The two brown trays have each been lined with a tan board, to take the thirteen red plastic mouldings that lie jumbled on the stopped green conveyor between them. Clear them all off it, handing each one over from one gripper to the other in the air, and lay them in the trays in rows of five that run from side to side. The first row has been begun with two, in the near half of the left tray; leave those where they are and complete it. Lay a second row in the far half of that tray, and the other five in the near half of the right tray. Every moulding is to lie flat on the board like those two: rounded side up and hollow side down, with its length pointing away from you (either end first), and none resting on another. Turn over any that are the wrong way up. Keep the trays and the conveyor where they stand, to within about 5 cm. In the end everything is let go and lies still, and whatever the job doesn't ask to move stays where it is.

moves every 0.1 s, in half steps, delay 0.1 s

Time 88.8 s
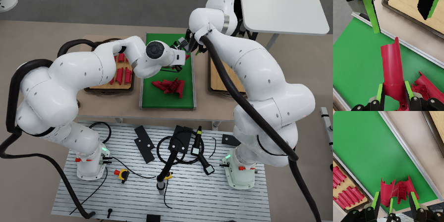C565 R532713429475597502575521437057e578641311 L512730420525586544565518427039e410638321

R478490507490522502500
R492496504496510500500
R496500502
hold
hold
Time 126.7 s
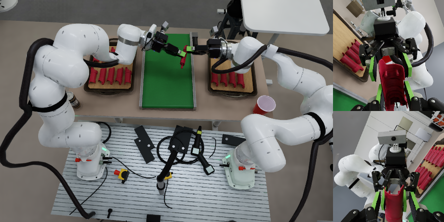C565 R524712429400497501497586550057e673706350 L524716423593517466498413450040e407647353

R498498502502500502460
R500496500502498502460
R500498498500498502460
R500500500500500500460
R500500500500500500463
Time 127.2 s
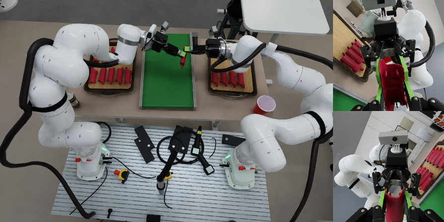C565 R523712430400496500497586551037e672704350 L524716423593517466498413450040e407647353

R500500500500500500463
R500500500500500500463 L500500498500500500517
L500500498500500500517
R512500497e503486488 L488498503500500500517
R526502495e509484478 L476496507500500500512
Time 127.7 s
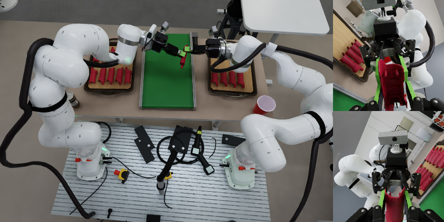C565 R523712430400496500497586551037e672703350 L524716423593517466498413450050e407646353

R544510492498500494490 L457494514500500502500
R554516492493498488490 L445494515500500506500
R572528493487498473490 L427500513499498518500
R588536496484496463490 L416504508497496530500
R610544495480498449490 L396510505496492544500
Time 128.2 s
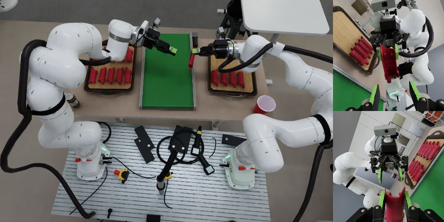C565 R536717429400508500508589545037e673692340 L511715426591524468505413451057e404644349

R620548495475498445490 L384512507494488552500
R624554496473502441490 L372516508497484556531
R624552496473502441490 L374516508499482558531
R622552496475506441490 L376520506501478558528
R624554496475508441490 L376520506501476558519
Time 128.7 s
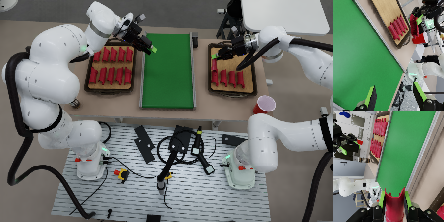C565 R567731429417555495552581525037e659661324 L480718429574563478551425457074e403639331

R622554496477510443490 L372520506503472556509
R624552496479510443490 L370518508505472556500
R624552498481512441490 L372516508508470554500
R624554498481514439490 L374516508510468554500
R620552499485514441490 L380516509514468549500
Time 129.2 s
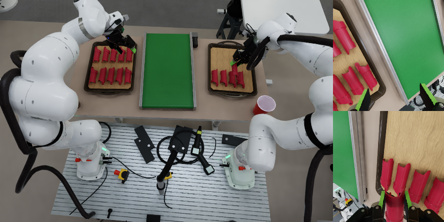C565 R600745429456589488589545505037e637646324 L447723431538592496589462474088e405637316

R618550499487514445490 L386514507516470545500
R598542500490512454490 L404512506514476535500
R580534500492510462490 L422510506513480529500
R548520502497506474490 L452506504509486520500
R534514498497504484490 L468504501507492512500
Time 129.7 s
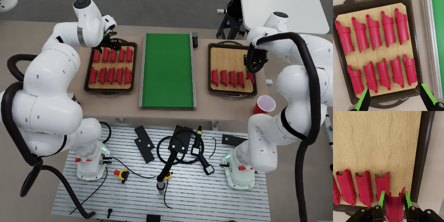C565 R624755429495598483600504493037e616641331 L423726433505599512600496493088e409638306

R516508497498504494490 L486500501502496504500
R504504500 L492498502
hold
hold
hold
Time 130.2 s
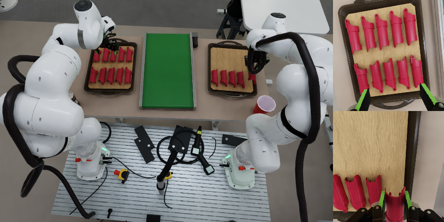C565 R627757429499598482600499491037e616641332 L420726433501599513600499495088e410639305

hold
hold
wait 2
R500512496
R500524494
R500540496
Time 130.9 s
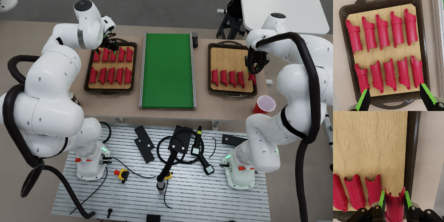C565 R628758428499598481600499491037e617641333 L420726433501599513600500496088e410639304

R500546500
R500540500
R500532502
R500518502
R500514502
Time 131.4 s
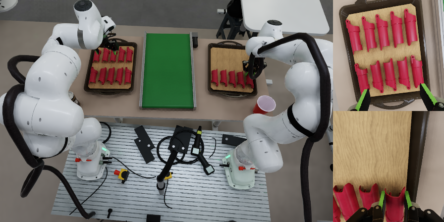C565 R627767428499598481600499491037e624644335 L420726433501599513600500496088e410639304

R502506502
R500504502
R498502502502500498514
R500500502502500498507
R500500500502500500507
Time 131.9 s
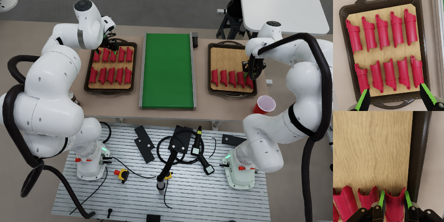C565 R628768428499598481600499491039e625644335 L420726433501599513600500496088e410639304

R500500498
R500486498
R500474500
R494452498
R488442495502498500500
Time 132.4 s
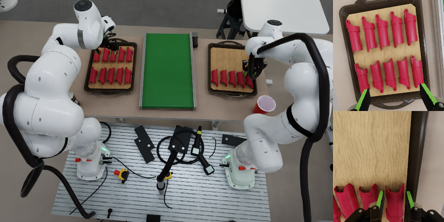C565 R627765428499598482600499491043e619643334 L420726433501599513600500496088e410639304

R471450483504498500540e281486488
R465462482508498498540e273500484
R438444491520498497540e297516445
R413430480528496501533
R402438460530496503524
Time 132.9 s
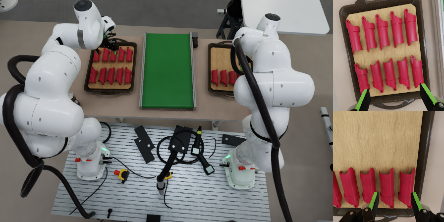C565 R617751426501600492600498492068e579643325 L420726433501599513600500496088e410639304

R406446466530496501515
R417456472524496499506
R453476482514498501500
R473484489510498502500
R488494495e503500482
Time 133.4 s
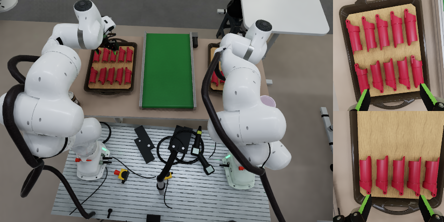C565 R598740420502599512600499495088e559650301 L420726433501599513600500496088e410639304

R496498498e508496492
hold
hold
hold
hold
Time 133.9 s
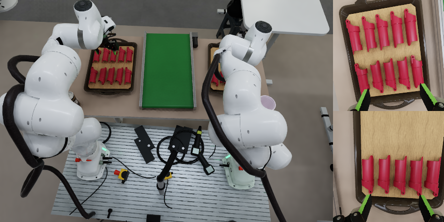C565 R597739419501599513600499495088e559650298 L420726433501599513600500496088e410639304

hold
hold
hold
hold
hold
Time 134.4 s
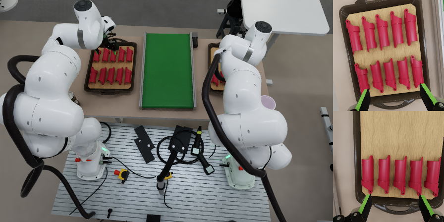C565 R597739419501599513600499496088e559650298 L420726433501599513600500496088e410639304

hold
hold
hold
hold
hold
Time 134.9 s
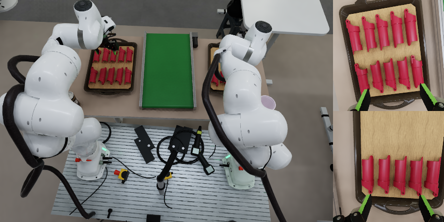C565 R597739419501599513600499496088e559650298 L420726433501599513600500496088e410639304

done
